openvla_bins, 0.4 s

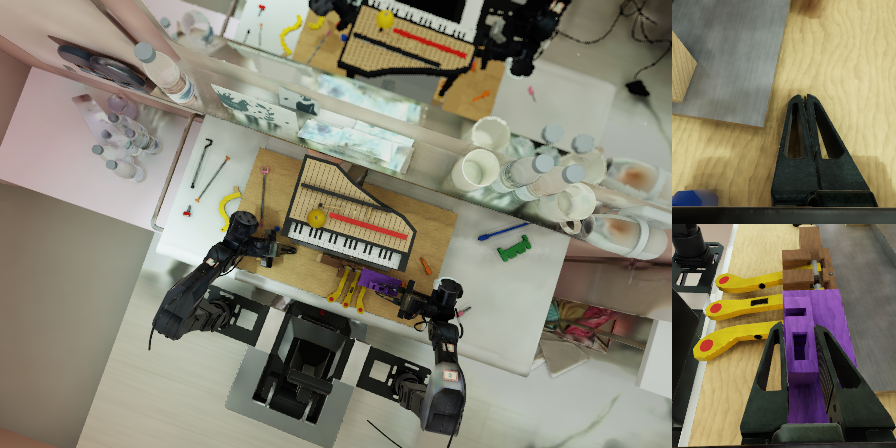R 127 181 1150, -91 -30 30, 32 -95 2, 18. L -129 77 1210, 86 14 49, -13 99 -5, 0. Camera 1296, 0 -6 -100

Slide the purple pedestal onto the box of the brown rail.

131 122 139 124 126 129 0 128 128 128 128 128 128 0
